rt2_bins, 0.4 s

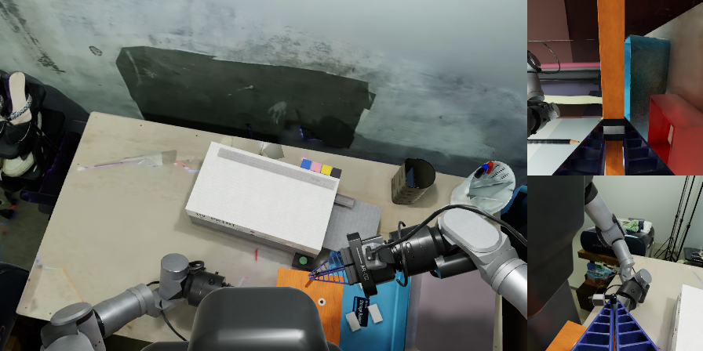R 213 -136 329, -21 96 -18, 98 21 0, 5. L 164 -91 95, -33 -94 0, 1 -1 -100, 18. Camera 76 -23 1221, 36 -2 -93, -2 -100 2

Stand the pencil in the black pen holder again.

0 155 105 130 122 133 105 255 128 128 128 128 128 128 255
